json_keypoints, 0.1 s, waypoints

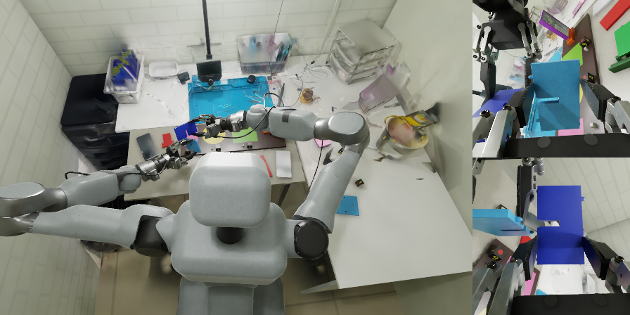R 487 193 204, 8 93 -35, 54 25 80, 56. L 421 183 162, 68 -69 -24, -54 -25 -80, 56. Camera -187 -14 1140, 50 1 -87, 4 -100 1
{"right": {"points": [476.8, 81.2, 245.5, 466.1, 183.7, 173.2, 507.2, 202.9, 234.4]}, "left": {"points": [338.9, 265.6, 190.6, 400.6, 173.3, 131.2, 441.4, 192.6, 192.4]}}

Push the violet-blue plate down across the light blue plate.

{"right": {"points": [477.8, 79.7, 244.4, 477.7, 187.4, 188.6, 496.9, 196.4, 217.1]}, "left": {"points": [339.9, 266.5, 190.7, 412.4, 179.6, 147.1, 431.5, 188.5, 175.5]}}
